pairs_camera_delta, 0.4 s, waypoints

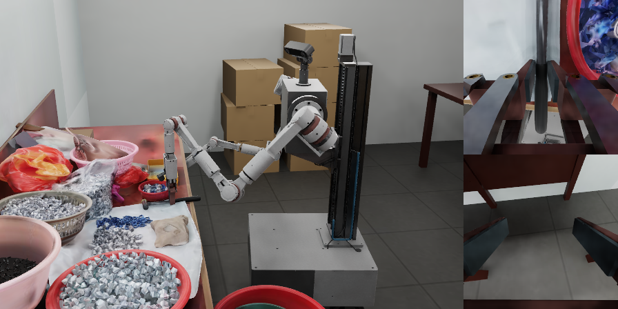R -350 129 2779, -77 59 22, 1 -34 94, 77. L -243 185 2007, 0 94 34, -28 -33 90, 17. Base. Head 32 38. Camera 880, 0 -94 -34

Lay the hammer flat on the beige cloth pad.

R: position x=+0 y=+0 z=+0 rotation rx=+0.3 ry=-0.2 rz=+0.1 | L: position x=-1 y=-5 z=-10 rotation rx=+0.0 ry=+0.2 rz=+0.0 grip=-16 | base forward=+0 left=+0 turn_left=+0.0 | head pan=-0.2 tilt=+0.0
